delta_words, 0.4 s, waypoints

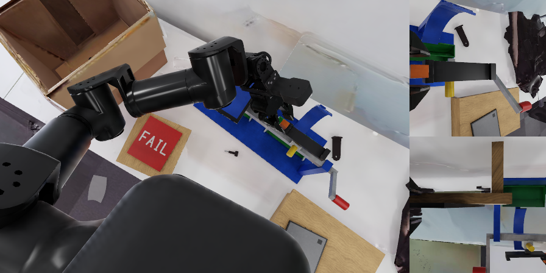R 268 876 -252, 62 0 78, 0 -100 0, 28. L 213 687 177, 55 71 -44, -62 0 -78, 35. Camera 966, 0 98 20, 100 0 0

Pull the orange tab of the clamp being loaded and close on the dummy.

R right 1 close 28 L right 0 tipaway 0 close 26
